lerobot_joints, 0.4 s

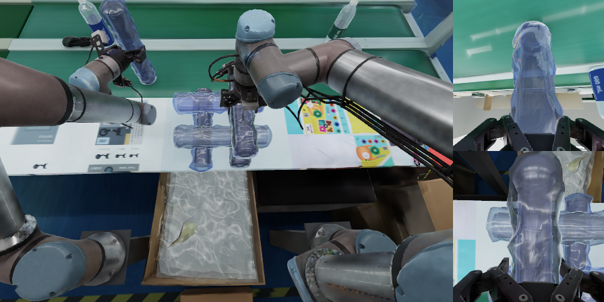R joints 109 -81 106 -114 -90 20, 448 -89 162, 0 -1 -100, 0 100 -1, 87. L joints 75 -48 109 -221 -90 1, 765 319 149, 91 -25 -34, 26 97 0, 62. Camera 76 -8 743, 36 -4 -93, -3 -100 3
{"right_j1.pos": 109.0, "right_j2.pos": -81.0, "right_j3.pos": 105.9, "right_j4.pos": -114.3, "right_j5.pos": -89.9, "right_j6.pos": 19.7, "right_grip.pos": 100, "left_j1.pos": 75.2, "left_j2.pos": -48.3, "left_j3.pos": 109.4, "left_j4.pos": -220.6, "left_j5.pos": -90.3, "left_j6.pos": 0.7, "left_grip.pos": 70}

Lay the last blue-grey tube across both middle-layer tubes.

{"right_j1.pos": 108.8, "right_j2.pos": -82.0, "right_j3.pos": 103.9, "right_j4.pos": -111.2, "right_j5.pos": -89.6, "right_j6.pos": 19.5, "right_grip.pos": 100, "left_j1.pos": 75.2, "left_j2.pos": -51.5, "left_j3.pos": 109.6, "left_j4.pos": -217.5, "left_j5.pos": -90.3, "left_j6.pos": 0.7, "left_grip.pos": 24}
